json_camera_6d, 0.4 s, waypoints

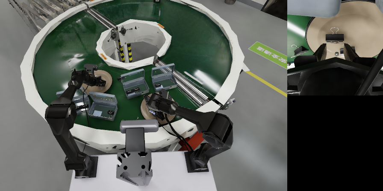R 57 83 862, 4 24 97, -59 -78 21, 36. L -311 -82 1005, 7 7 99, -99 -7 8, 34. Camera 877, -2 -54 -84
{"right": {"position": [0.057, 0.083, 0.862], "rotation": [-0.807, 0.579, -0.113, -0.589, -0.779, 0.213], "gripper": 0.036}, "left": {"position": [-0.311, -0.082, 1.005], "rotation": [-0.073, 0.995, -0.067, -0.995, -0.068, 0.078], "gripper": 0.034}}

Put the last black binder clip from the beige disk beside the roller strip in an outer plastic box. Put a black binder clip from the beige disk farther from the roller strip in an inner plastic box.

{"right": {"position": [0.072, 0.092, 0.871], "rotation": [-0.793, 0.605, -0.066, -0.598, -0.755, 0.270], "gripper": 0.036}, "left": {"position": [-0.307, -0.093, 0.999], "rotation": [-0.056, 0.998, -0.012, -0.994, -0.055, 0.089], "gripper": 0.034}}
